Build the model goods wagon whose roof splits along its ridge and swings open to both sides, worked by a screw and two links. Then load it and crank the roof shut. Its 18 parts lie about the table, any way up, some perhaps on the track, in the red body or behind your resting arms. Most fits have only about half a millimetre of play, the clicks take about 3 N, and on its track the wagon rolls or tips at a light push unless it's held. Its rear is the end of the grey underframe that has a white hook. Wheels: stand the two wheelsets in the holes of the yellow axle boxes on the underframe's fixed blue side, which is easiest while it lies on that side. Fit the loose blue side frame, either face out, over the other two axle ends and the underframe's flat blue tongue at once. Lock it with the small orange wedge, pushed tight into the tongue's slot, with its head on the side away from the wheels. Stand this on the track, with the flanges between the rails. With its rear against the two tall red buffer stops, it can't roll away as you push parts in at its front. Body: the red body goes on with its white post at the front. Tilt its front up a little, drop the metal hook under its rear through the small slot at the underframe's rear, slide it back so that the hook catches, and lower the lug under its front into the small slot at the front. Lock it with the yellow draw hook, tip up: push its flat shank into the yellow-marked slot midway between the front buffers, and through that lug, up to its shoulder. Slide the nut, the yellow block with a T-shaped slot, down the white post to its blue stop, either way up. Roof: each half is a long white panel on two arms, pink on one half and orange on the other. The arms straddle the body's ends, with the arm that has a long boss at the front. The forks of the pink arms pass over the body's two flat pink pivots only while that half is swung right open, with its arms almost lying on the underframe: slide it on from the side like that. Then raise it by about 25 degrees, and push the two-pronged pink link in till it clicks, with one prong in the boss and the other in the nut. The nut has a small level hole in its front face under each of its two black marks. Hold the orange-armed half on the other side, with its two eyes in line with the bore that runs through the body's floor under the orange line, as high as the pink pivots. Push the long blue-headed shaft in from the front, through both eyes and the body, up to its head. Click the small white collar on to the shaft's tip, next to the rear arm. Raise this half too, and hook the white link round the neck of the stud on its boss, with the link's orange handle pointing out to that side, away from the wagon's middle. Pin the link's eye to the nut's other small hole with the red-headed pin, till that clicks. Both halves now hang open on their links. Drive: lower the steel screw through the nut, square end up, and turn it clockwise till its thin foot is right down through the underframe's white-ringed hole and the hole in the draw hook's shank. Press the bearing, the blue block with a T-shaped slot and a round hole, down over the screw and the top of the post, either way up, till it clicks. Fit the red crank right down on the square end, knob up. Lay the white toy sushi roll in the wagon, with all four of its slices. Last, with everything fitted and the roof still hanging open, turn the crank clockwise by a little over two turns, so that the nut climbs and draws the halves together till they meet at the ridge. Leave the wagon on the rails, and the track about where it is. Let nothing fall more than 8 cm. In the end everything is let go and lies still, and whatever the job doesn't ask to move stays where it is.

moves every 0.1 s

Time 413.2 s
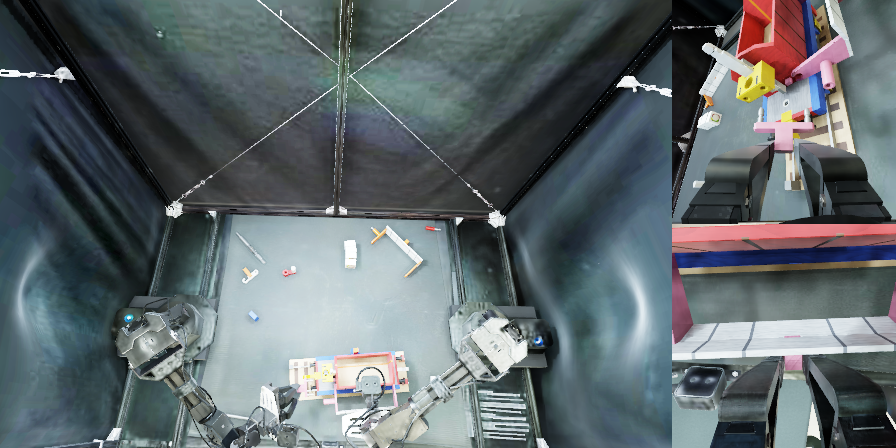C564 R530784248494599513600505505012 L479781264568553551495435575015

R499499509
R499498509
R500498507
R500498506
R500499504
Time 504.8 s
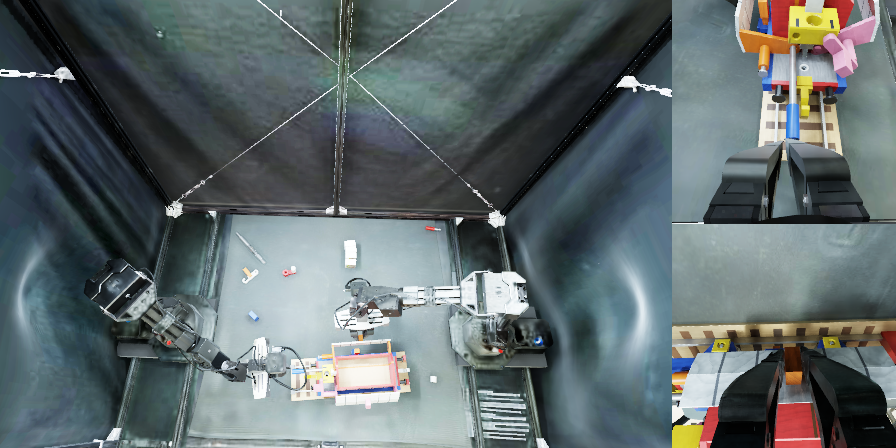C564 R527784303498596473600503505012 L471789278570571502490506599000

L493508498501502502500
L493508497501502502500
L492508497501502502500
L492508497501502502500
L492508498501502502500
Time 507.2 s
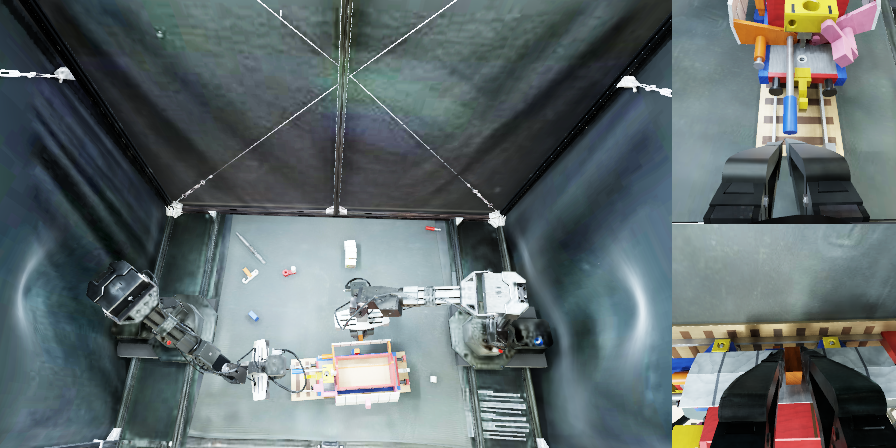C564 R527784303498596473600503505012 L470791277569573503491504600000

L498501497
L498500497
L499499497
L498500497
L498500497
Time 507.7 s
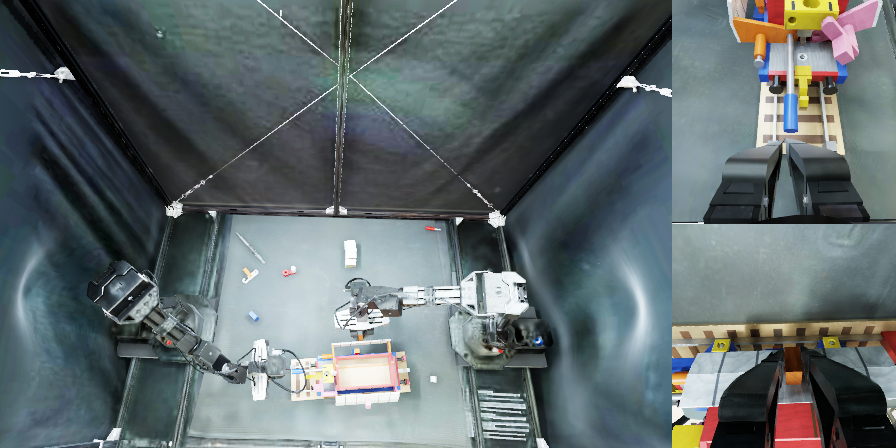C564 R527784303498596473600503505011 L470791277568573503492504600000

L499500497
L499499497
L499500497
L499499497
L499500497
L499499497
L499500497
L499500497
L499500497
L499500497
L498500497
L499500497
L499500497
L499500497
L499500497
L499500497
L499500497
L499500497
L499500498
L499500498
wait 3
L499500498
hold
L503501499
L507501499
L509502501
L509502503
L509502504
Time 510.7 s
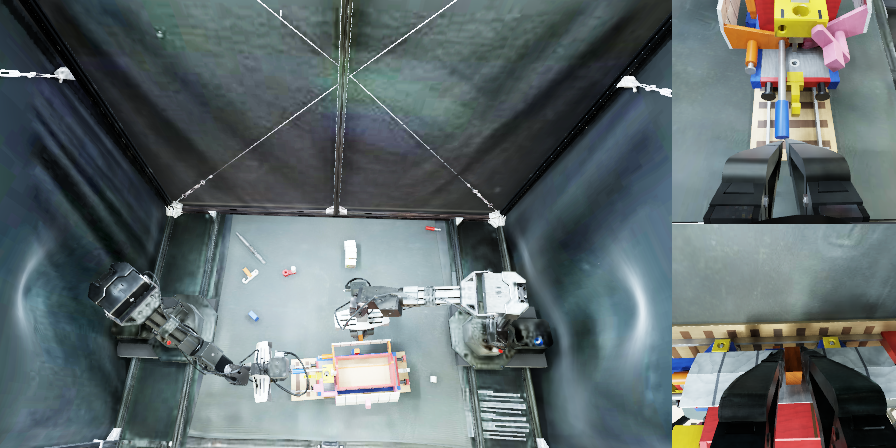C564 R527784303498596473600503505011 L472791276569573501493505600000

L509502504
L509503504
L509503504
L508503504
L508502504
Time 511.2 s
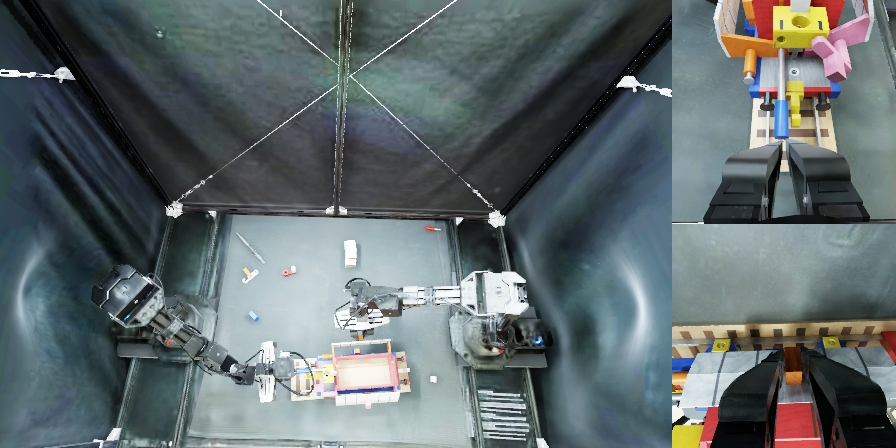C564 R527784303498596473600503505011 L475791276569573501494505600000

L509502504
L509502505
L509502504
L509503505
L507503504
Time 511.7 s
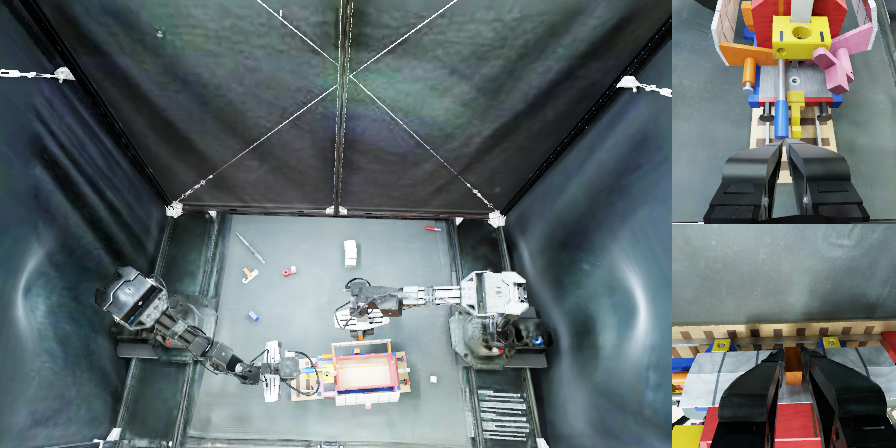C564 R527784303498596473600503505011 L479791276569573501493505600000

L504503504
L501501503
L499500503500498500500
L499501503
L500500503
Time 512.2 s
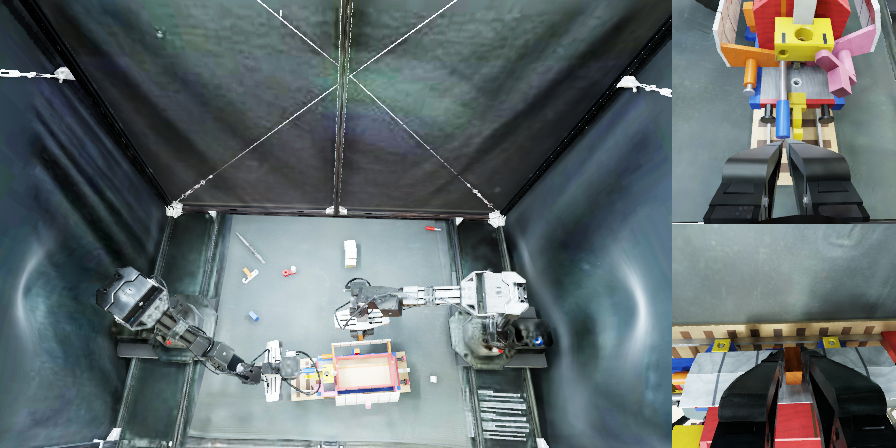C564 R527784303498596473600503505011 L479791276569573502493505600000

L500501503
L500501503
L500500503
L500501502
L499501503
L500501503
L500501503
L499501503
L500500503
L500501503
L500501503
L499501503
L503502504
L507503504
L510503504
L511502505
L510502506
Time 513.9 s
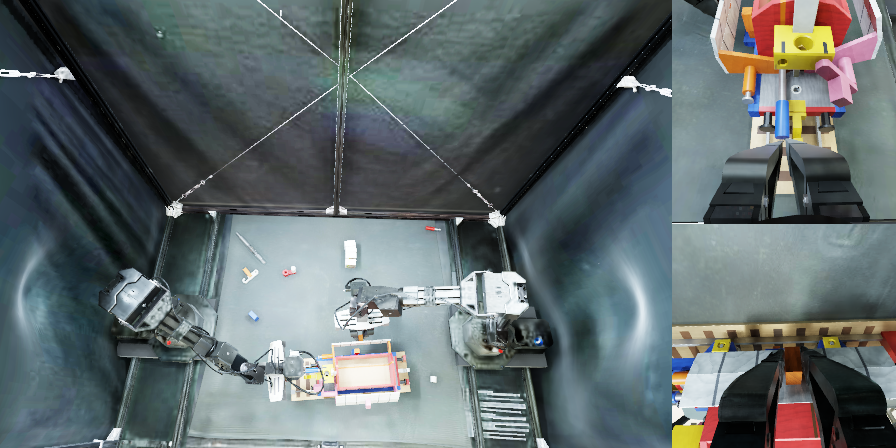C564 R527784303498596473600503505011 L482791276569572501493505600000

L509503506
L510502506
L510502506
L510503506
L510502506
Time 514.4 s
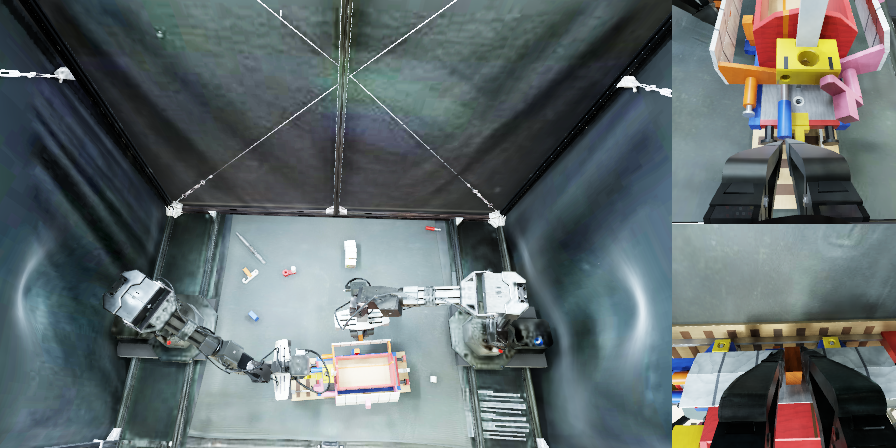C564 R527784303498596473600503505011 L486791277569572501493505600000

L507502505
L507501505
L508501505
L507501505
L506500505
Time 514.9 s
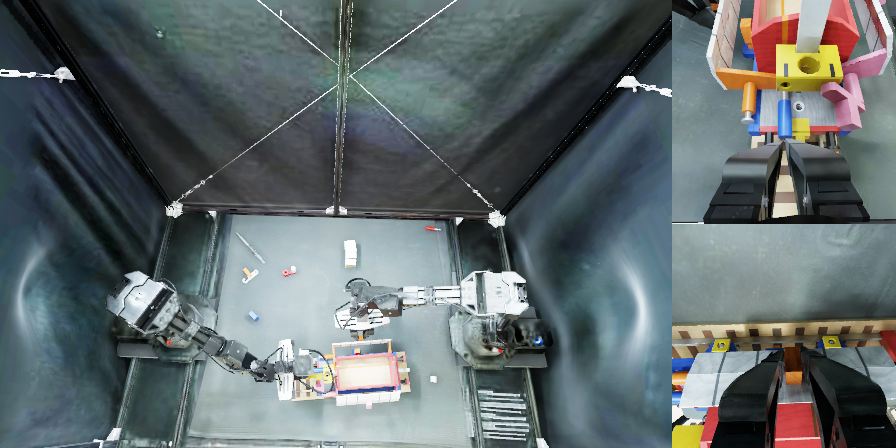C564 R527784303499596473600503505011 L487791277569573501493505600000

L504501506
L502501506
L500500504
L500500504
L501500504
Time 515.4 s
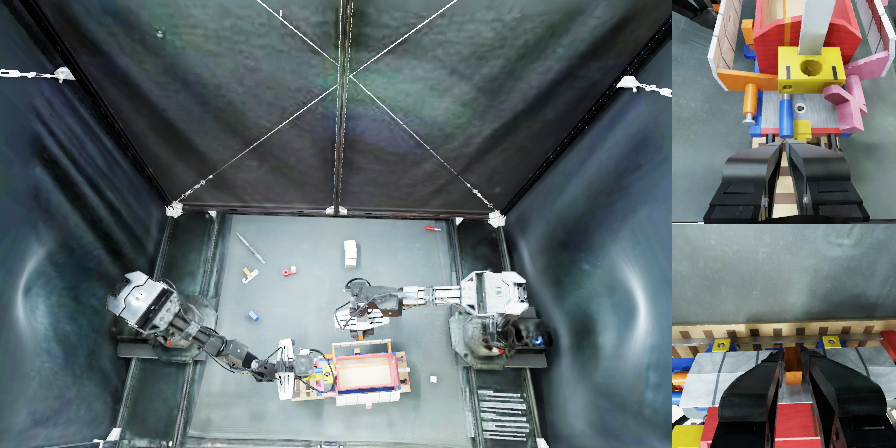C564 R527784303499596473600503505011 L488791277569573501493505600000

L501500504
L501500503
L501500504
L501500503
L501500504
L501500504
L501500504
L501500504
L501500504
L501500504
L501500504
L504501504
L508500504
L509501506
L509501506
L509502506
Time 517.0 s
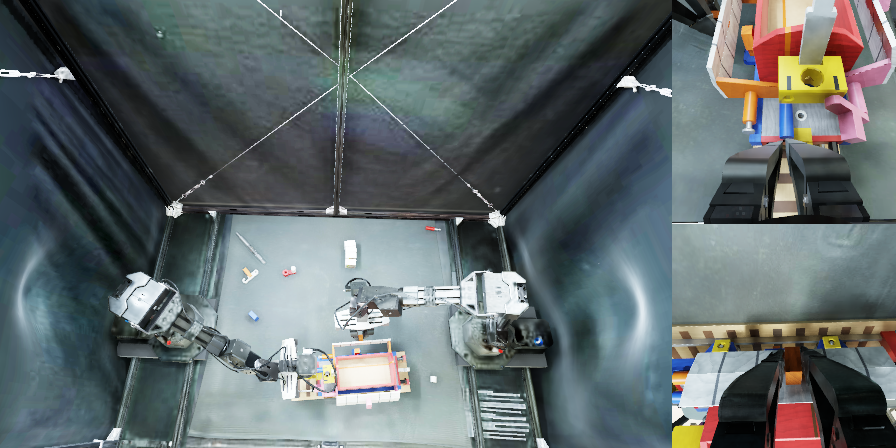C564 R527784303499596473600503505011 L490791278569573502493505600000

L509501506
L508501505
L508501504
L506502505
L503501504
